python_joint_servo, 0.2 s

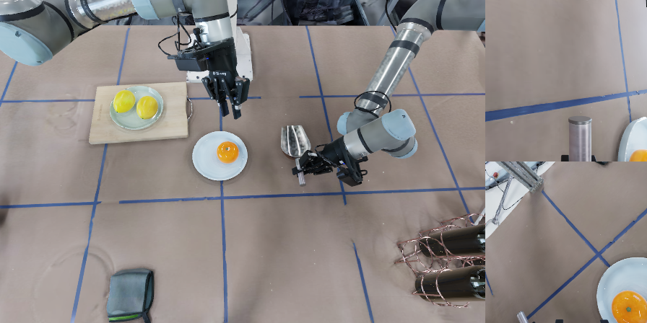R joints 22 -43 107 -94 77 116, 457 25 263, 52 17 -84, -53 -71 -47, 38. L joints -47 -120 -59 -178 -131 -83, 549 232 69, 7 -67 -74, -8 -75 66, 19. Camera 853 4 825, -42 7 -91, 6 100 5
right.servo_j([0.383, -0.746, 1.870, -1.649, 1.341, 2.024])
right.gripper.move(0.038)
left.servo_j([-0.815, -2.097, -1.031, -3.109, -2.284, -1.441])
left.gripper.move(0.019)

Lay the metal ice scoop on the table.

right.servo_j([0.392, -0.759, 1.914, -1.708, 1.313, 2.082])
left.servo_j([-0.810, -2.104, -1.009, -3.126, -2.278, -1.443])
left.gripper.move(0.000)
